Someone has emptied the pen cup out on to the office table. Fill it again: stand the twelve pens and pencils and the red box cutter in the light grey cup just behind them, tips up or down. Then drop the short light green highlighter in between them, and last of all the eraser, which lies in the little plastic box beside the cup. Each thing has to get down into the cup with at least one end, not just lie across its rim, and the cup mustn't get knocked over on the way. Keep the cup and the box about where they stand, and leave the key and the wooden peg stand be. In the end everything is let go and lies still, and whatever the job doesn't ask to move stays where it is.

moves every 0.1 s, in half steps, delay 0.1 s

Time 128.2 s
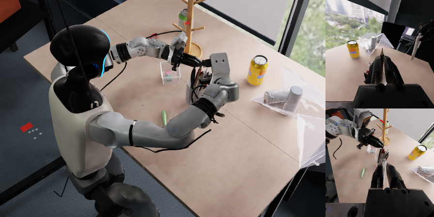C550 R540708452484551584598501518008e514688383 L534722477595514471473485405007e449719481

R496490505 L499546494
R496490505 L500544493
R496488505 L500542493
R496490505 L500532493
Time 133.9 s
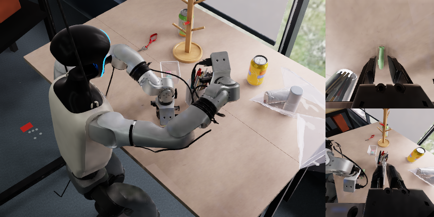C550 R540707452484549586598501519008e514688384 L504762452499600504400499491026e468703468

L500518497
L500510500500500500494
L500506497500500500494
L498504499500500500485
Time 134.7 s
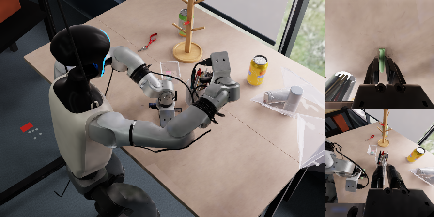C550 R540707452484549586598501519008e514688384 L504764453499600505400500491011e468704469

R493478545520508507493 L497446513488490493490
R487470556524508511493 L497446520479480489490
R487470553523508513493 L500444520472478484490
R489472547521508511493 L504446521467476480490
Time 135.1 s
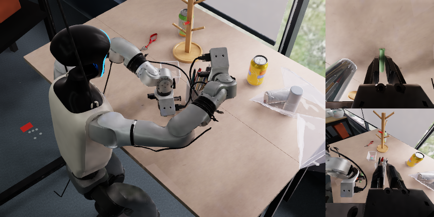C550 R539704459486540591599502514008e514689385 L503756458504600499402504483011e464700475

R489474547523508513493 L504448524467474480491
R485476562530512513493 L507450523467474480491
R481478577538514517493 L510448523466476479491
R483480558529508512493 L507464510477486484491
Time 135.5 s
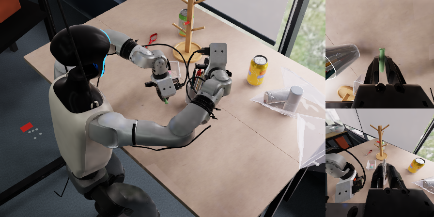C550 R538702468490527596599508508008e515692388 L503748465517597484407510464011e456698483

R485488546525506510493 L509462512477486484491
R491500541524508508493 L509458517473482482491
R489524537518506506507 L510450530469474478491
R489536527512502501500 L513446533467474477491
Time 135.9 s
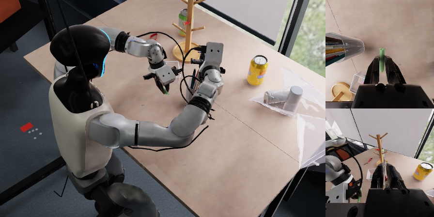C550 R536704476494513599599514504008e515698392 L504743470528592474413513452011e449699487

R491552511 L512448530469476478491
R488568503 L514450528470478480491
R490562500 L511460521476482482491
R486562502 L512456524475480480491
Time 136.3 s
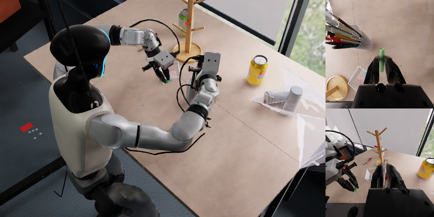C550 R535714477496510599599516502008e515705392 L505737476542584465423513437011e443699489

R489566501 L511452531473478479491
R492548501 L510460523478484483491
R496538502 L512458524476482482491
R496538502 L511454529475478480491
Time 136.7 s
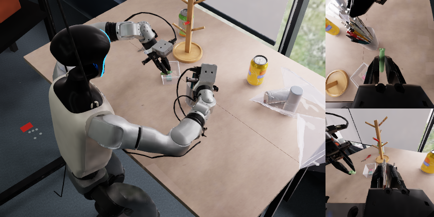C550 R535724477496509600599516502008e513711393 L506732481554575461432511427011e439700490

R495538504 L511446541470472477491
R496526502 L513444543468472476491
R495512504500498497514 L514444541467474474491
R493506502498496499510 L513442543467472474491
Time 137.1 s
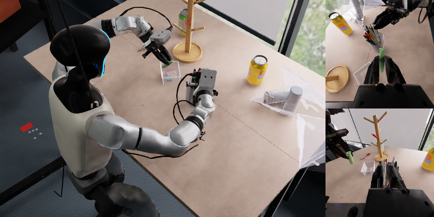C550 R535730477497509600599515502010e512714394 L507726488567563461446505416011e436701491

R494488505500496500505 L509456527476482482491
R495476506e502496501 L504470511489492489491
R497456485494496495500 L503482500495500494491
R500438464487494490500 L501486496496502495491
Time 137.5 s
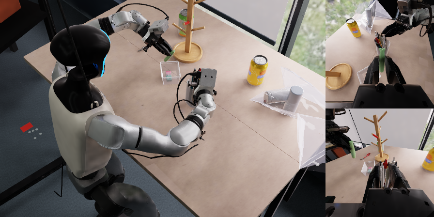C550 R535728477496509599599515502018e512713393 L508722493576553462456500410011e435702491

R496456466486494492500 L501486496496502495491
R489472461488490493500 L502486494
R494482445488490496500 L501490496
R502484448489494494500 L500494497
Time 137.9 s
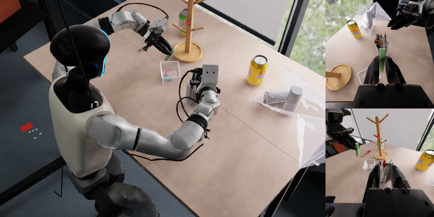C550 R536722469495518598600509504018e514707386 L508721493577552462456499410011e435702491

R498496448488494496500 L500496497
R498504440486492495500
R504502445488494496500
R501506450489492494500
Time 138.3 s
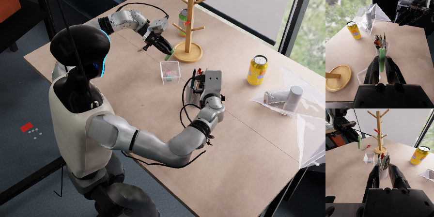C550 R538721458493526596600506506018e513703378 L508720492577551461455499411011e435701491

R501512450488494496500
R506514444488496493500
R500508467494496495500
R500508474494496495500
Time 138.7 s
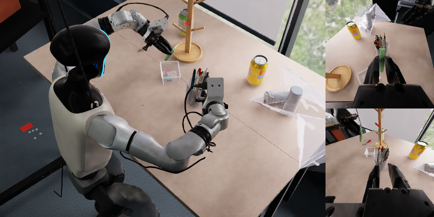C550 R539722450491532594600504508018e512700373 L508720492577551461455499411011e435701491

R501510476492496497500
R505510471492496497500
R504510475492496497500
R504510478495498496500
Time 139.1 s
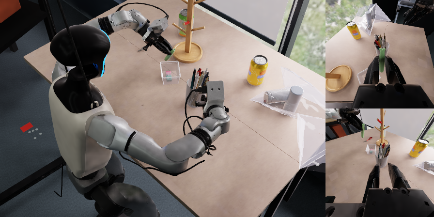C550 R538723446489535593599502511018e511699371 L508720492577551461455499411011e435701491

R503508480495500496500
R503508480
R505506481495498496500
R501508486
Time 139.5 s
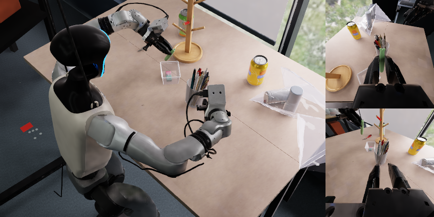C550 R539724442490537592599501511018e510699370 L508720492577551461455499411011e435701491

R502506491
R502502494
R501502496
R501502496
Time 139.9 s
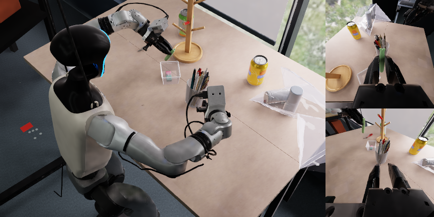C550 R539725442488538592599500512018e510699370 L508720492577551461455499411011e435701491

R501502496
R502504497
hold
hold
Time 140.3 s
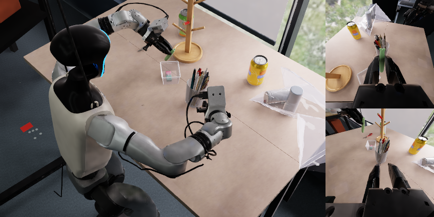C550 R539725441489539592599500512018e510698369 L508720492577551461455499411011e435701491

hold
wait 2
L517496491493494492491
L533494480485490483491
L540492475480488480491
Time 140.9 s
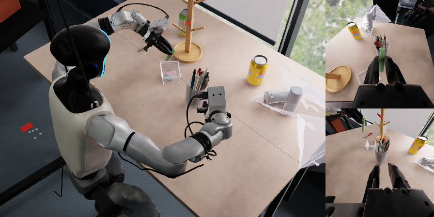C550 R539725441489539591599500512018e510698369 L510720492579548461457498410011e435702491

L538488477481488478491
L536486480483488477491
L537486478483490477491
L537486478484490478491
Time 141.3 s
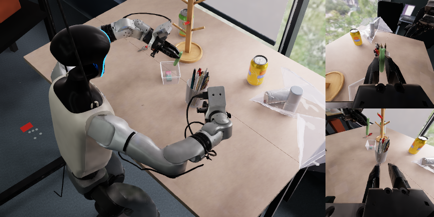C550 R539725441489539592599500512018e510699369 L516721488586535463463493407011e437708490

L536486480484490478491
L534490478484490478491
L534490478484490478491
L536498477484490478491
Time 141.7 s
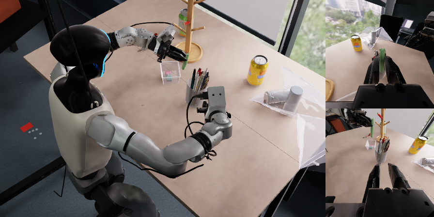C550 R539725441489539592599500512018e510699369 L522720484592521466468487406011e439714488

L537506475483488477491
L528530484489492484507
L518546493498494493500
L507558500
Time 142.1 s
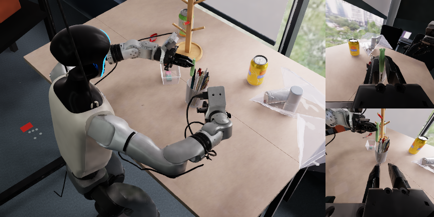C550 R539725441489539591599500512018e510699369 L528723480595507470472481406011e442721484

L500564493
L498560496
L498554493
L499540492
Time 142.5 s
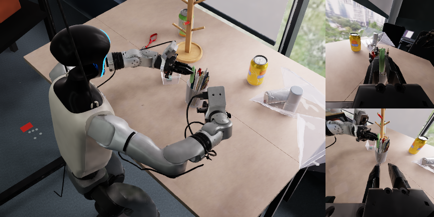C550 R539725441489539591599500512018e510699369 L528733481596507472474481405012e442725481

L499528492
L502514491503504500514
L501510488503504500510
L503494490503504500505
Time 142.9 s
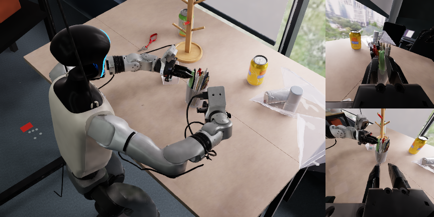C550 R539725441489539591599500512018e510699369 L528737481596507472474481405019e442726480

L505476491
L500470493515510509507
L496466495525518517507
L490478497533522523500
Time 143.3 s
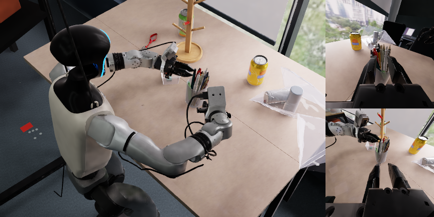C550 R539725441489539591599500512018e510699369 L528733482595511471472486405026e442724482

L486494495533524526500
L483506502536522525500
L481510508538522527500
L481516515536520528500
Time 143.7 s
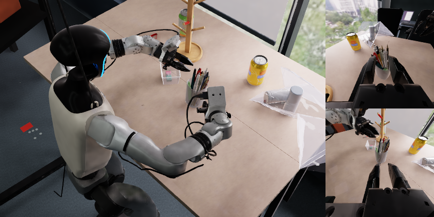C550 R539725441489539591599500512018e510699369 L525730483588528463461500408028e444715486

L480518520536520528500
L480522520536520528500
L480524523539518528500
L480526523539518528500
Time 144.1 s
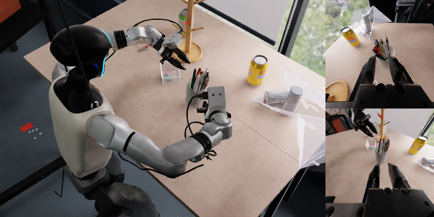C550 R539725441489539591599500512018e510699369 L522730487578549460449512415028e446708487

L480524525539520528500
L482524527539520525500
L482524524539520525500
L482526524540520526500
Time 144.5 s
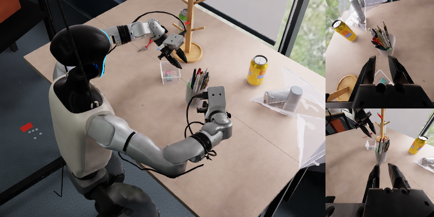C550 R539725441489539591599500512018e510699369 L519733490565567464437520425028e450703486

L483524522540520526500
L483524525540520526500
L482522527540518526500
L482522527540520526500
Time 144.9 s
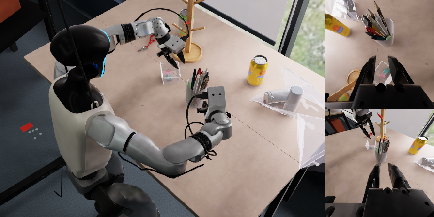C550 R539725441489539591599500512018e510699369 L517735494551582473426526438028e453700484

L481522528540520526500
L482522529540520526500
L481520531542518527500
L482520529542518527500
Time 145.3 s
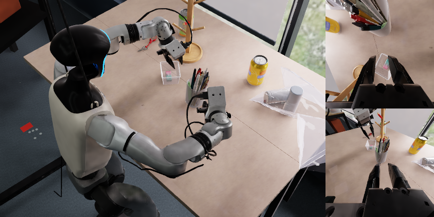C550 R539725441489539591599500512018e510699369 L515738497536592485415526454028e457698482

L483518532542518527500
L484518531542520527500
L483516532543520526500
L482516534543518526500
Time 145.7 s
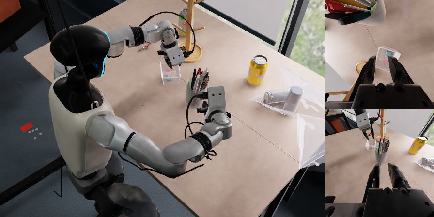C550 R539725441489539591599500512018e510699369 L513742500522598502407521470028e461698478

L482514534543518526500
L486514527543520526500
L486512535544520524500
L490504525532514517500
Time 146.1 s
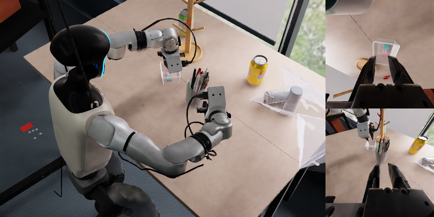C550 R539725441489539591599500512018e510699369 L510745503509597521402512484028e463698476

L492504524529512515500
L491506521529512515500
L493506522531512516500
L493510520529512518500
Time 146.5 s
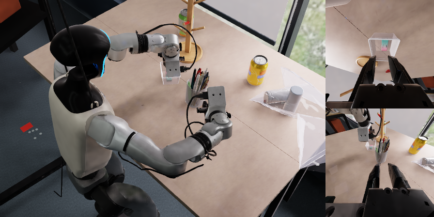C550 R539725441489539591599500512018e510699369 L510746505503594533400506494028e464699475

L491512521529512518500
L490510525532512517500
L493504522526508512500
L495498516517504508500
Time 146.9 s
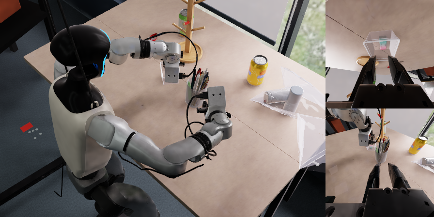C550 R539725441489539591599500512018e510699369 L509749505499589545400497502028e466701473

L495494516510500503500
L496494515509500502500
L496494515509500502500
L496494515510500503500
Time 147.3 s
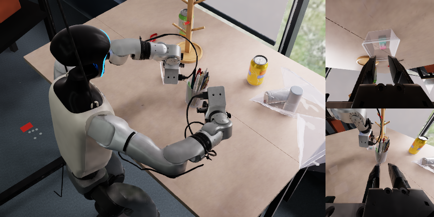C550 R539725441489539591599500512018e510699369 L509749506498588547400496503028e466701473

L497496510506500502500
L500496507
L500496503
hold
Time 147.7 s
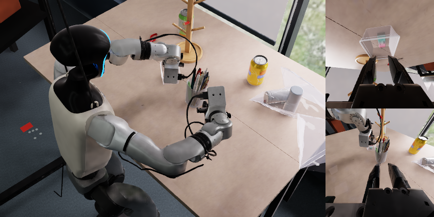C550 R539725441489539591599500512018e510699369 L509749507497587550400495503028e466702472

hold
hold
L498516499
L498530496
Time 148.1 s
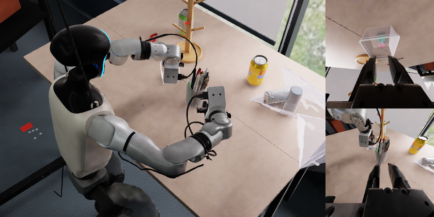C550 R539725441489539591599500512018e510699369 L509749507497587550400495503028e466702472

L496532495502502501500
L495532494
L490528500500500503500
L485534496498498506500
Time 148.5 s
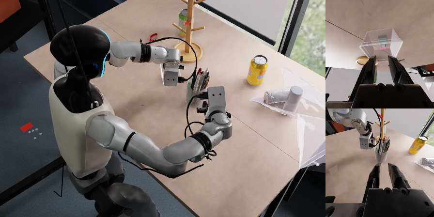C550 R539725441489539591599500512018e510699369 L509752507499586551400497504028e466703472

L481538495498498509500
L480540493497498510500
L480538493497500510500
L491518498
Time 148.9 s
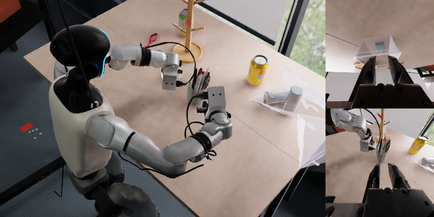C550 R539725441489539591599500512018e510699369 L507757506496586550400493503028e466706471

L489520501
L492518501
L496512499
L497508498
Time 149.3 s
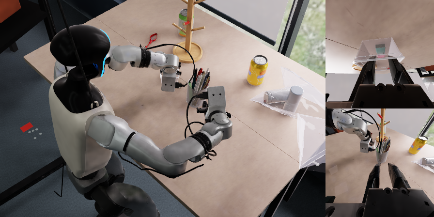C550 R539725441489539591599500512018e510699369 L506759506495586551400493503028e466707471

L497506498
L496506499
L497506498
L497506498
L497504498
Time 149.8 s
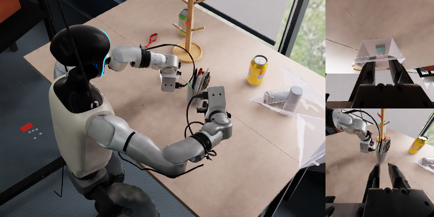C550 R539725441489539591599500512018e510699369 L506759506495586551400493503028e466707471

hold
hold
hold
hold
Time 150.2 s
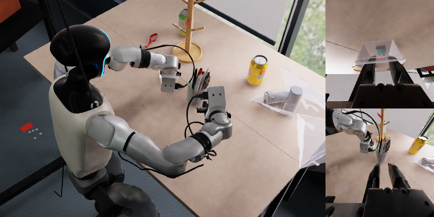C550 R539725441489539591599500512018e510699369 L506759506495586550400492503028e466707471

L499508502
L499516502
L499518502
L499514502
L499508502
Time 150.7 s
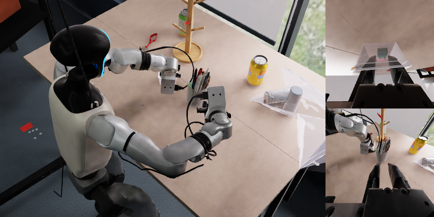C550 R539725441489539591599500512018e510699369 L506762506495586550400492503028e466709470

Le507506485
L503500500500500500488e508504486
L502500497499498502488e507504488
L502488497498498499478
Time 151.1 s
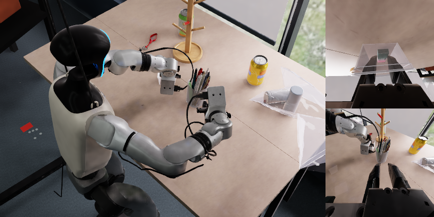C550 R539725441489539591599500512018e510699369 L505763506494586551400491503022e466709470

L500476500498498499481
L501456498498500499484
L511440489498502499484
L506442492498500499484
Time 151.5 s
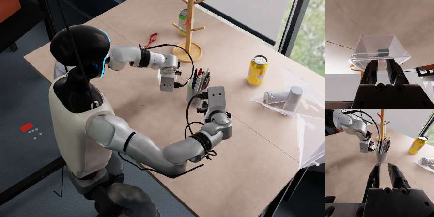C550 R539725441489539591599500512018e510699369 L505758508494585552400491502018e465706472

L506454489
L503466490491498495490
L503470492485494491490
L505472491475486483490
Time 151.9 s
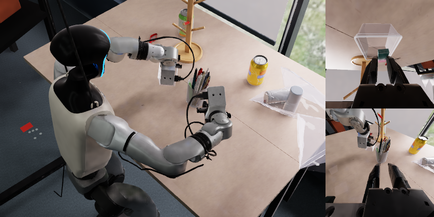C550 R539725441489539591599500512018e510699369 L505750508494586550400492501018e463701476

L508472486469482478490
L509472485463480476490
L509472482463478476490
L510470480461478475490
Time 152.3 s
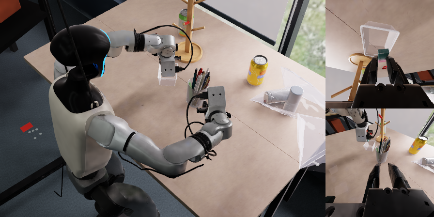C550 R539725441489539591599500512018e510699369 L504746508498594535401502490018e460698479

L511468483462478473490
L513466480462478473490
L514466478462478473490
L516468477462478473490
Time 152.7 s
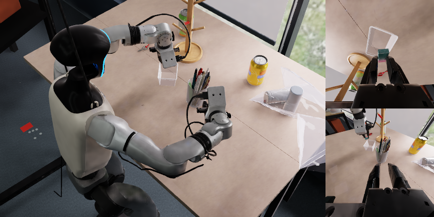C550 R539725441489539591599500512018e510699369 L504743506507598516404511475018e457696482

L516468477462478473490
L515470474462478473490
L514470473462480473490
L514472473461480472490
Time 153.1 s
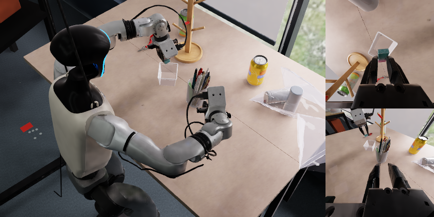C550 R539725441489539591599500512018e510699369 L504738505520598499411517458018e454695484

L516470472461480472490
L518470471461480472490
L518468471461480472490
L516466472461480472490
